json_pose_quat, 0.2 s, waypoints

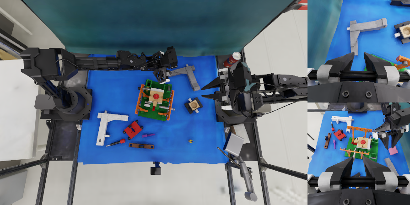R 5 -199 300, 2 81 -58, 100 -1 1, 23. L 168 -81 160, 23 -66 -71, -97 -22 -11, 23. Camera -147 15 801, 21 -2 -98, 2 -100 2
{"right": {"position": [0.005, -0.199, 0.300], "rotation": [0.319, -0.630, -0.627, -0.330], "gripper": 0.023}, "left": {"position": [0.168, -0.081, 0.160], "rotation": [0.194, 0.710, -0.594, 0.324], "gripper": 0.023}}

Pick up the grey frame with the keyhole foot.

{"right": {"rotation": [0.318, -0.629, -0.628, -0.330], "gripper": 0.022}, "left": {"position": [0.192, -0.101, 0.143], "rotation": [0.162, 0.750, -0.588, 0.255]}}
